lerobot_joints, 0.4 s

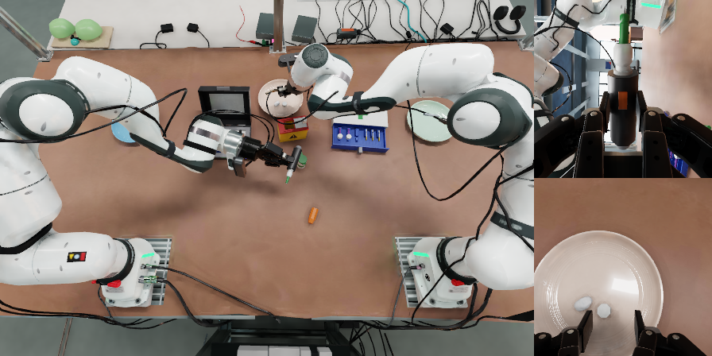R joints 14 53 31 -82 -54 144 57, 652 -48 87, 38 12 -92, 22 -98 -3, 47. L joints 3 44 -42 -123 -90 119 -112, 308 -28 180, -34 -94 0, -4 1 -100, 29. Camera -11 32 940, 33 2 -95, -1 -100 -3
{"right_j1.pos": 13.7, "right_j2.pos": 53.4, "right_j3.pos": 30.8, "right_j4.pos": -82.1, "right_j5.pos": -53.9, "right_j6.pos": 143.5, "right_j7.pos": 57.0, "right_grip.pos": 54, "left_j1.pos": 3.0, "left_j2.pos": 44.3, "left_j3.pos": -41.8, "left_j4.pos": -122.9, "left_j5.pos": -90.3, "left_j6.pos": 118.8, "left_j7.pos": -111.6, "left_grip.pos": 32}

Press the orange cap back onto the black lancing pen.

{"right_j1.pos": -5.1, "right_j2.pos": 28.3, "right_j3.pos": 36.6, "right_j4.pos": -119.1, "right_j5.pos": -47.5, "right_j6.pos": 152.6, "right_j7.pos": 60.7, "right_grip.pos": 54, "left_j1.pos": 3.0, "left_j2.pos": 44.3, "left_j3.pos": -41.8, "left_j4.pos": -122.9, "left_j5.pos": -90.3, "left_j6.pos": 118.8, "left_j7.pos": -111.6, "left_grip.pos": 0}
